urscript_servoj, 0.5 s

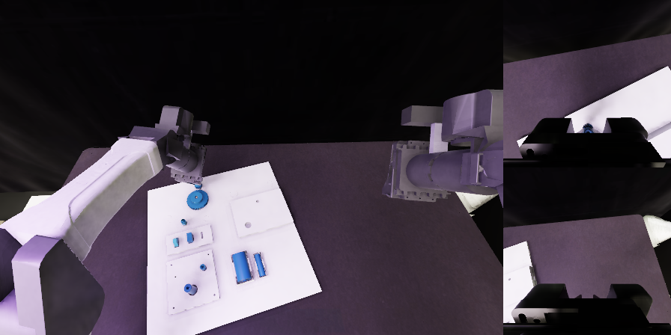R joints -10 89 80 -47 1 0, 362 -315 169, 56 -11 -82, -18 -98 1, 21. L joints -14 132 113 -46 0 0, 498 129 46, 42 -10 -90, -24 -97 0, 12. Camera 166 -20 565, 58 -2 -81, -7 -100 -3
servoj([-0.1706, 1.5451, 1.3951, -0.8131, 0.0092, 0.0033]) # right
rq_move(182) # right
servoj([-0.2381, 2.2955, 1.9771, -0.8035, 0.0043, 0.0055]) # left
rq_move(212) # left

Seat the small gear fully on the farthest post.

rq_move(183) # right
servoj([-0.2372, 2.3277, 1.9839, -0.7972, 0.0082, 0.0047]) # left
rq_move(255) # left
